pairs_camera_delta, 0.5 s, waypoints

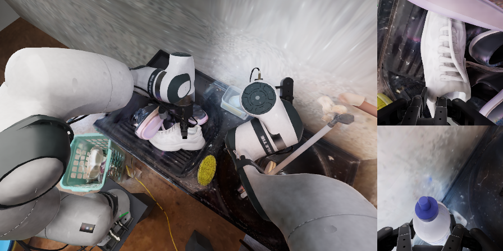R 276 -103 689, 38 -13 92, 3 99 13, 58. L -17 42 784, 1 77 64, -1 -64 77, 21. Camera 1572, 1 -35 -94

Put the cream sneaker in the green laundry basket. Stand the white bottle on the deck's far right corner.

R: position x=+5 y=-14 z=-61 rotation rx=-4.8 ry=+2.9 rz=-0.8 grip=-40 | L: position x=+0 y=-11 z=-30 rotation rx=+0.2 ry=+11.4 rz=-4.6 grip=-21
